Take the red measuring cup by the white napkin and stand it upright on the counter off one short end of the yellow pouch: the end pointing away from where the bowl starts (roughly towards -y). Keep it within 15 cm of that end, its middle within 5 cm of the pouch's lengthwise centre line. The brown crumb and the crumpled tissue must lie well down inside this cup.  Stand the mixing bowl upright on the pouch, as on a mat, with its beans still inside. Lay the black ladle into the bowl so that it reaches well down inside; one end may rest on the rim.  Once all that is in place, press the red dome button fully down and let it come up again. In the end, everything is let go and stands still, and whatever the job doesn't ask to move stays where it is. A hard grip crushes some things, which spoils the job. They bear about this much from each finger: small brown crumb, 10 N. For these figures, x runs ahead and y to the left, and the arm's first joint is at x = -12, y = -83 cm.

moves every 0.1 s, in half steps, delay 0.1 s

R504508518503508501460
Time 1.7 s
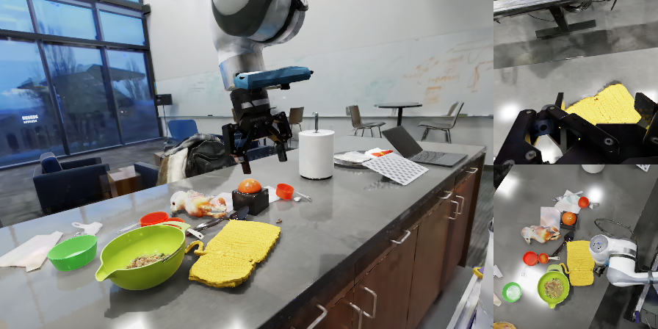C515 R509538376518597486415509448089e594451319

R508518538503514501460
R515536579505530502460
R524552612508544503460
R531568642512556503466
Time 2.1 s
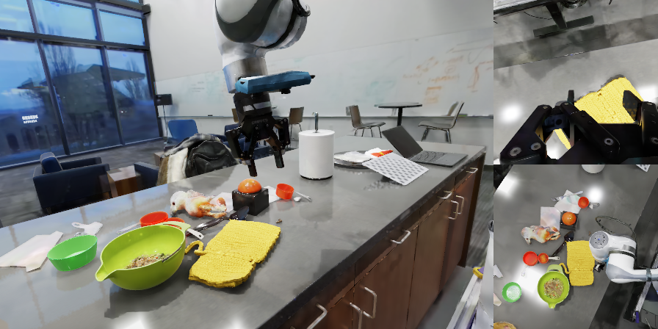C515 R509540382515598487411508455060e593451321

R533576658512562503476
R533578663512564503486
R533578663512566501500
R529580658513566501500
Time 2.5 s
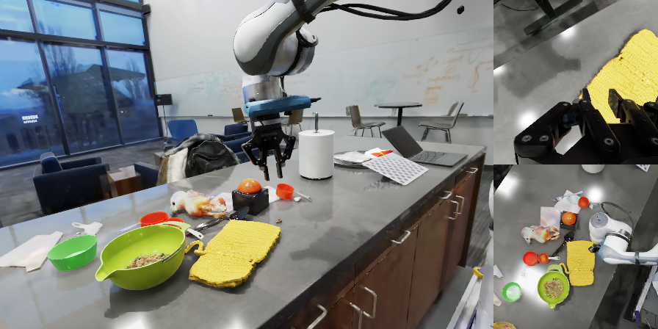C515 R515551405508599489402506484031e589451328

R525582658513566501500
R520590647514566502500
R516598639512566503500
R514608621512562501500
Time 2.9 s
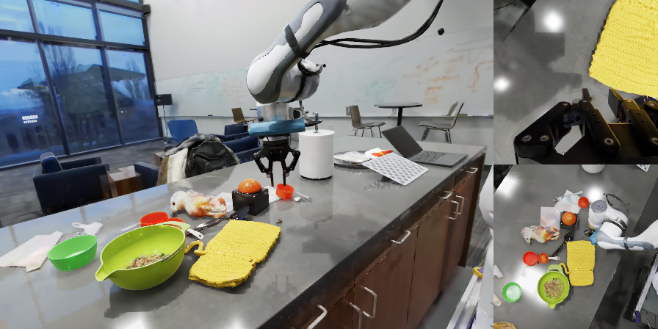C515 R520564427502600494402503517031e584453340

R512612606510558502500
R506596578507546501500
R502576558506536499500
R498542536504524498500
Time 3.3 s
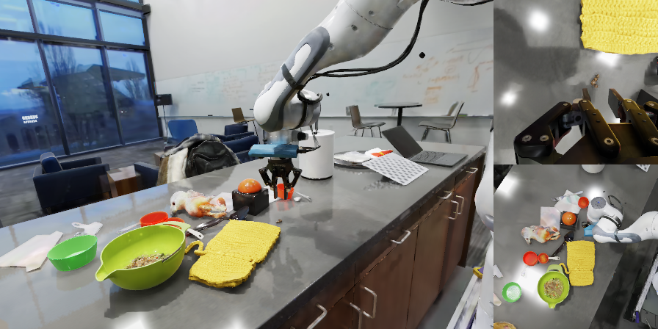C515 R522581441499600498410500543031e578457352

R495516524504514498500
R496498515502508499500
R499492512
R500494509
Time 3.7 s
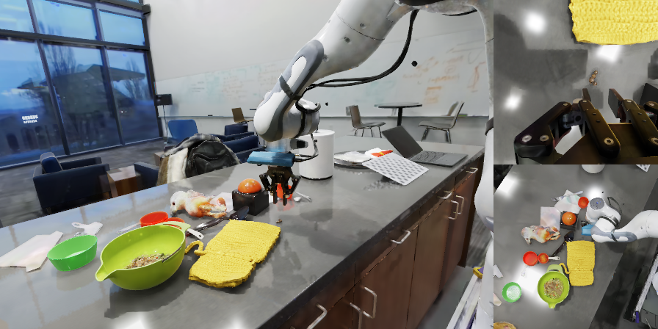C515 R522585444499600499413499549031e577459356

R501496508
R502496505
R502498504
hold
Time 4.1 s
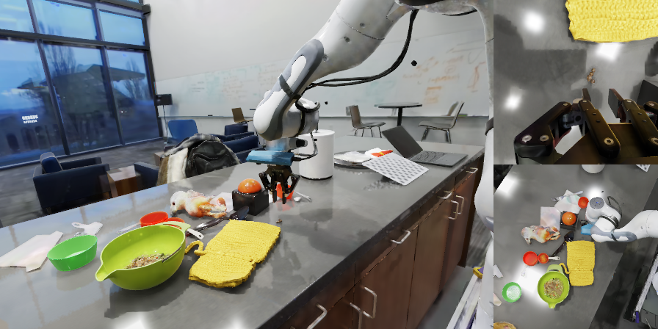C515 R522584445499600500414499550031e577459356

hold
hold
hold
hold
hold
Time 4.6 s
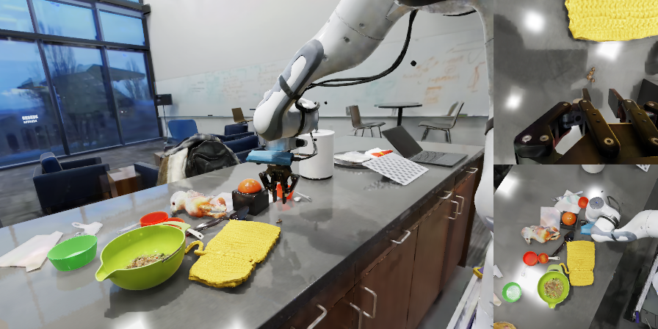C515 R522584445499600500414499550031e576459356

hold
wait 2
R498518496
R497536493
R495554489
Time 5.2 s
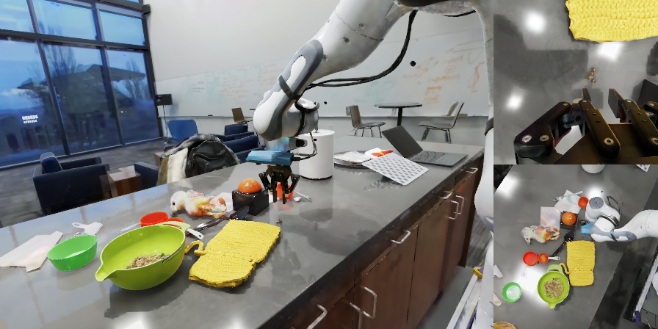C515 R522585444500600499414500550031e576460357

R492568488
R491566489
R489560490
R490544493
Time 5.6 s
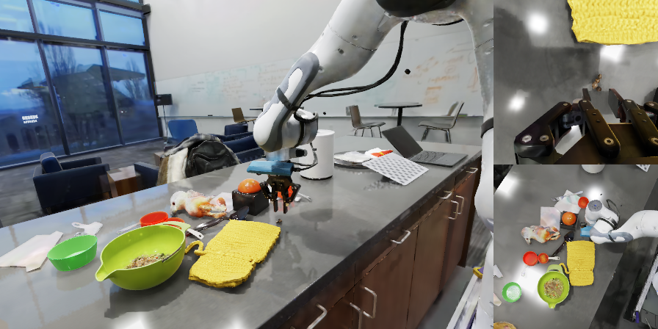C515 R522593443501600498414502550031e574462360

R491530495
R492522497
R492518497
R494518496
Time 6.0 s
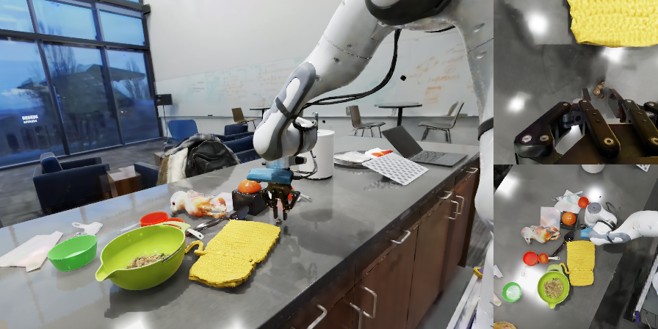C515 R522598443501600498414502550031e572464363

R493518494
R493514494
R493510494
R493506494
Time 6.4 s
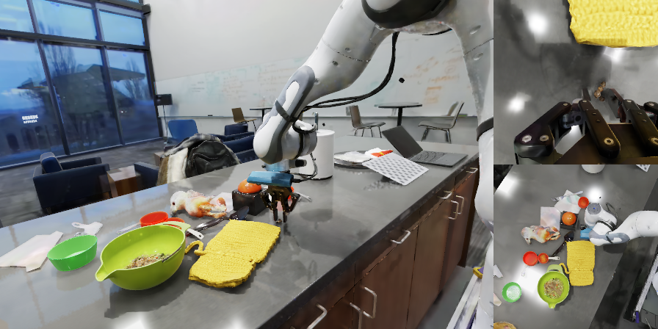C515 R522600443501600498414502550031e572465363

R493504494
R495502494
R498500495
R501498497
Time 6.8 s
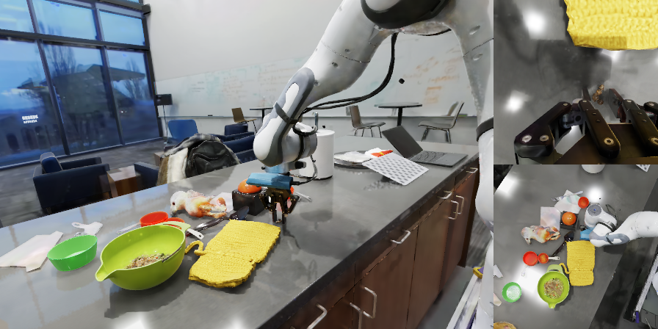C515 R521601443500600499414500550031e572465364

R503498497
R503498497
R503498497
R503498497
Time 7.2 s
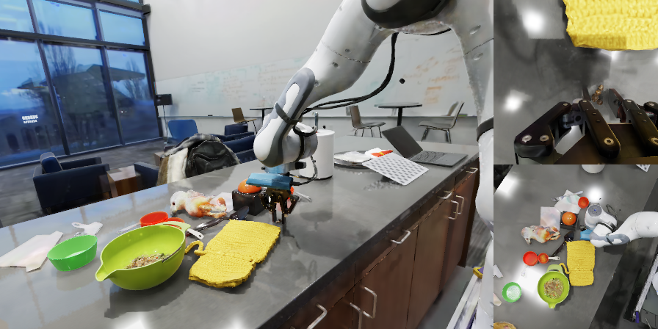C515 R521601443499600500414499550031e572465363

R503498497
hold
hold
hold
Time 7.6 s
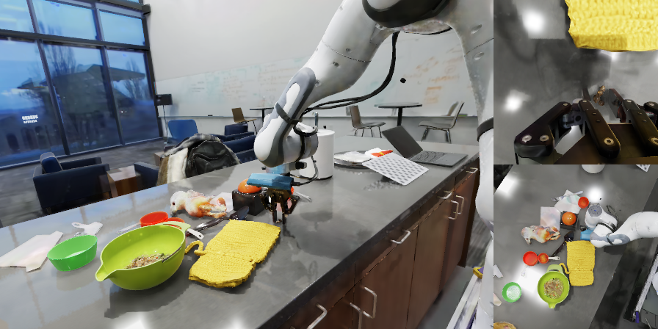C515 R521601442500600500414500550031e572464363

hold
hold
R499498503500500500483
R499498503500500500483
R498498501500500500486
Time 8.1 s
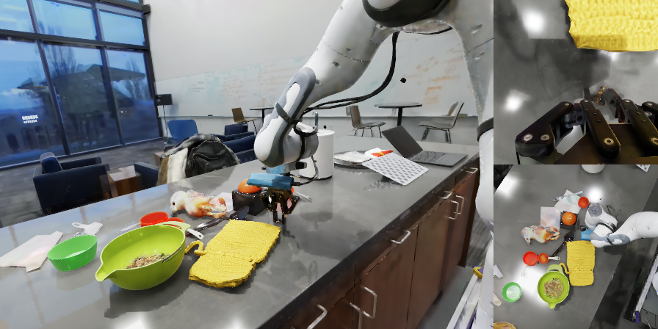C515 R521601442499600500414500550023e572464363

R500500500
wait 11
R500480500
R500462500
R502426504499496498500
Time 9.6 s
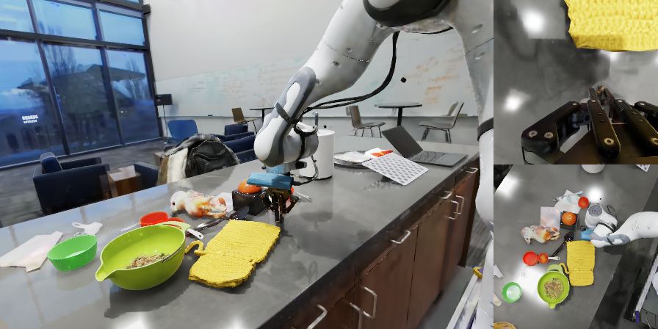C515 R521600443499600500414499550014e572464362

R502398510499492498500
R507388530500476500500
R512390547500460500500
R523422575500434500500
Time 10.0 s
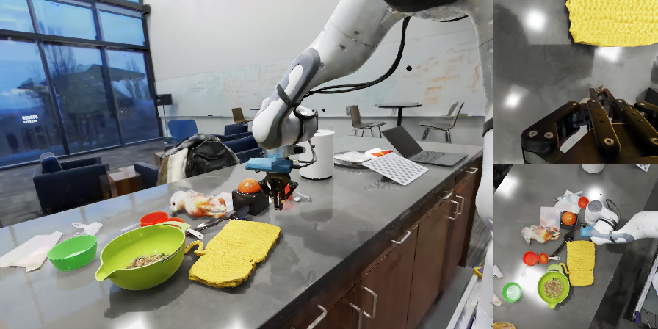C515 R521587444500600500411500546014e575461358

R529452599500414500500
R532484620498394501500
R531504633497382499500
R524516642497374499500
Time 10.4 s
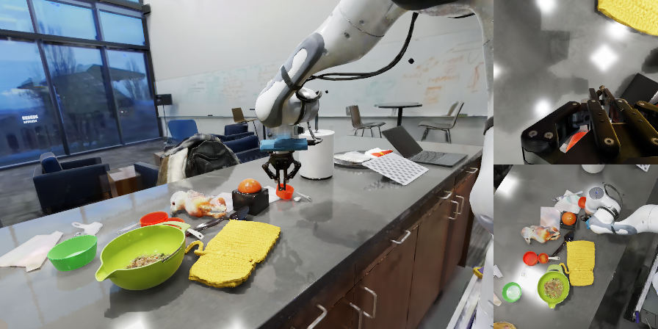C515 R526577456500600501400500506014e578461359

R520522647497370499500
R516522648496370500500
R516520648496372500500
R514528638496386502500
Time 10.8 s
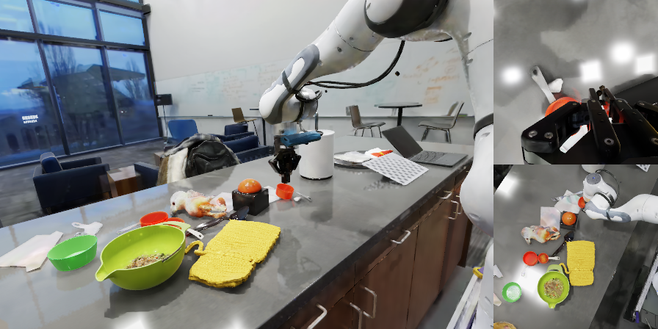C515 R532577474501600501416501445014e577468371

R511536629496400502500
R503546595497428503500
R494554570497452503500
R489544544499472503500
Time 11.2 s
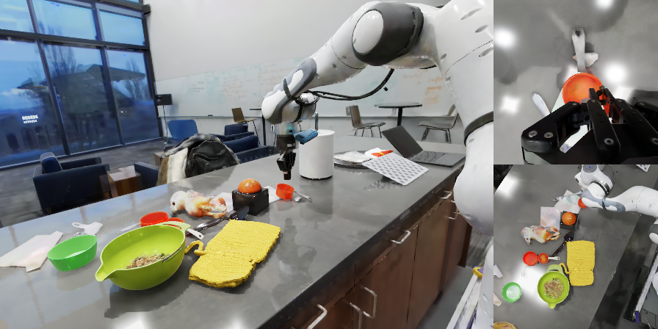C515 R536580489501600500449501414014e578477382

R489528529499484503500
R489514520499490503500
R492508517499492503500
R493506514499492503500
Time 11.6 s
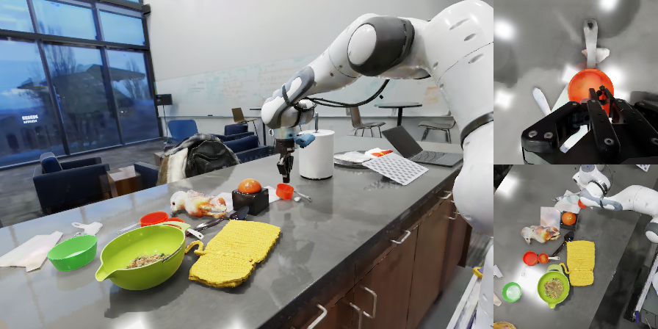C515 R535584492501600500454500411014e577482386

R495510513499492503500
R497512512
R500510509
R500506504
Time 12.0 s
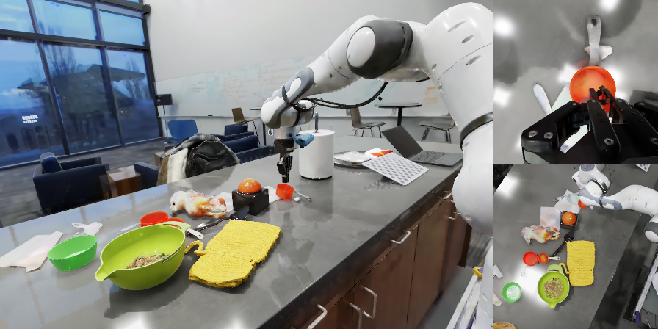C515 R534584493500600500457500410014e577483387

hold
hold
R499496498
hold
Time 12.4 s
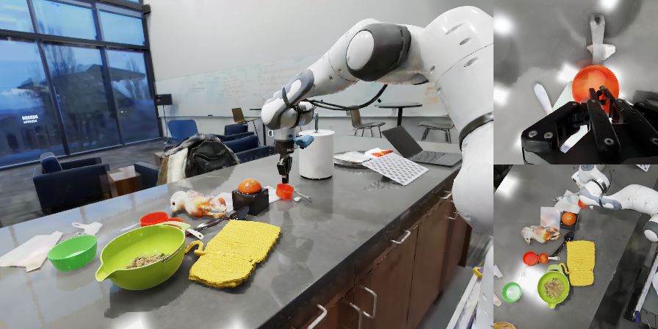C515 R534585494500600499458499409014e578484388

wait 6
R501518497502502499500
R501536497502504499500
R499554498
R499566503
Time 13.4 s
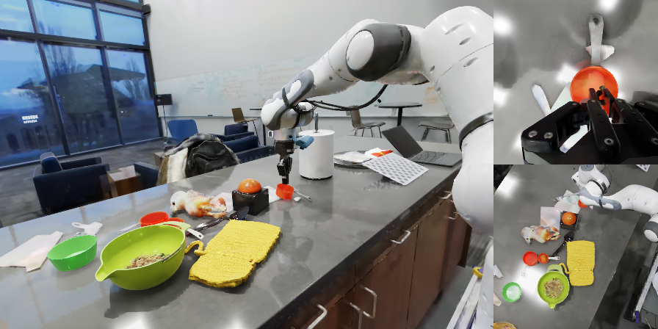C515 R534586493500600498458499409014e578484388

R499562507
R500554509504506500500
R500534509504506500500
R500520509504506500500
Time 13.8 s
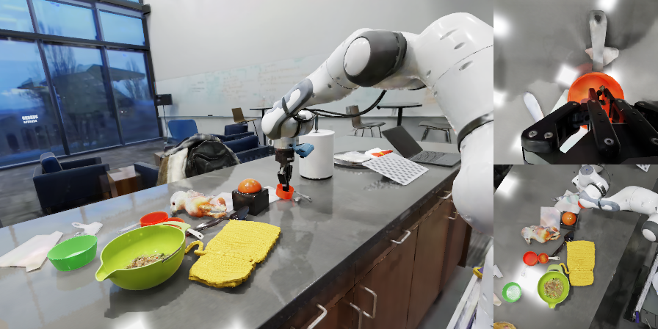C515 R534594493500600498458498409014e577487390

R498510510504504500500
R498506510504504500500
R498506510504504500508
R498506510504504500508
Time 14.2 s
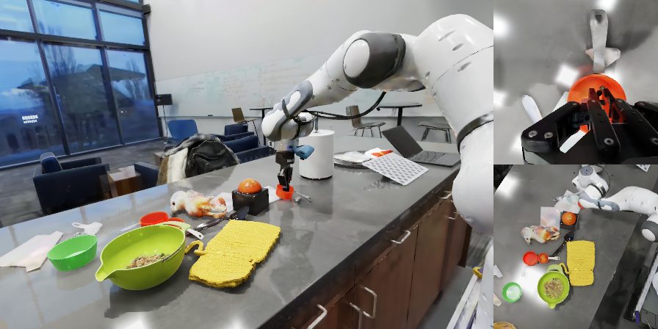C515 R534595493500600498458498410015e577487390

R500506509504504500506
R500506504
R501506502
R499502498
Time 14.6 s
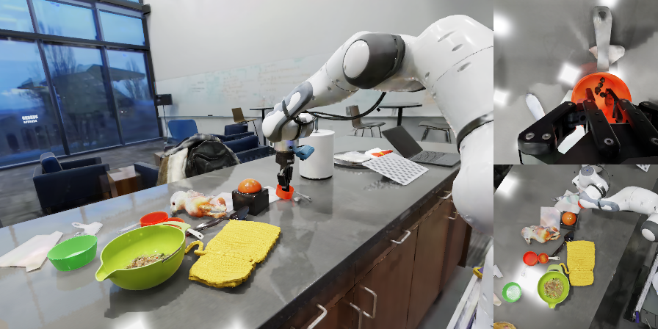C515 R534596494499600499456499410022e577488390

hold
hold
hold
hold
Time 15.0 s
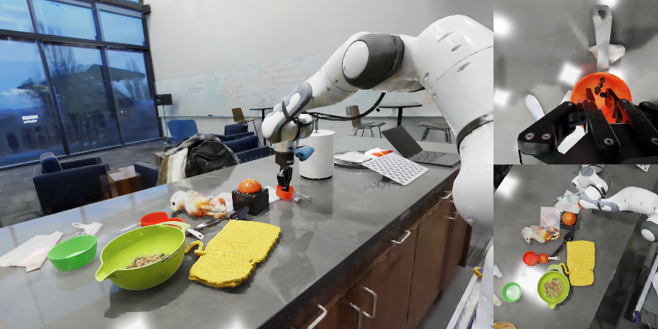C515 R534596494500600500456499410022e577487390

R502480499
R502460499
R502446499
R501438497
R503448492
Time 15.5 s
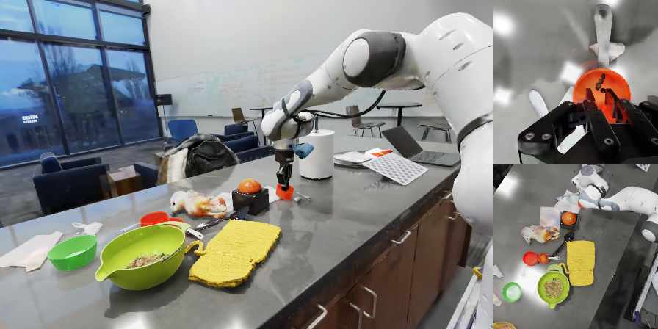C515 R534593495499600501456501410022e577486389

R502462490
R502474490
R502480490
R502484490495500498540
